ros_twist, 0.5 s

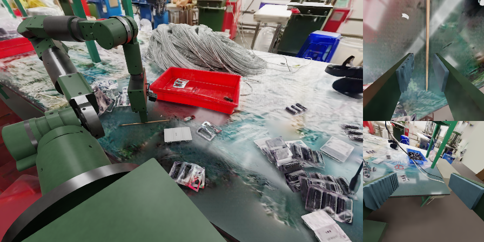R 263 -473 322, 93 -2 -37, 10 -95 29, 86. L 305 469 31, 0 1 -100, -53 -85 0, 32. Base. Head 49 41. Camera 118 43 399, 49 57 -66, 76 -65 0

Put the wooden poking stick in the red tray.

right_twist: {linear: {x: 0.000, y: 0.000, z: 0.000}, angular: {x: 0.00, y: 0.00, z: 0.00}}
right_gripper: {position: 0.086}
left_twist: {linear: {x: -0.006, y: -0.010, z: -0.014}, angular: {x: -0.02, y: -0.01, z: 0.02}}
left_gripper: {position: 0.032}
cmd_vel: {linear: {x: 0.000, y: 0.000}, angular: {z: 0.000}}
head: {pan: 0.00, tilt: 0.00}
